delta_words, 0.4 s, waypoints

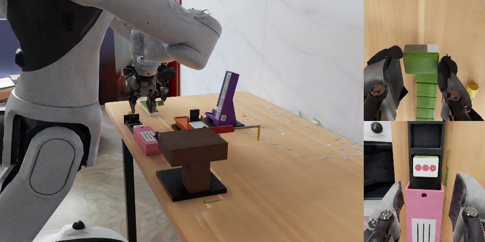R -138 356 1215, -16 94 30, 93 4 37, 52. L -94 367 1402, 14 97 -22, -93 5 -36, 34. Camera 442, 0 31 95, 100 0 0

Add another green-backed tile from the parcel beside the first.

R left 3 down 15 away 3 tipnear 6 cw 1 tipright 4 open 1 L left 6 down 13 away 2 tipaway 6 cw 1 tipleft 4 close 34
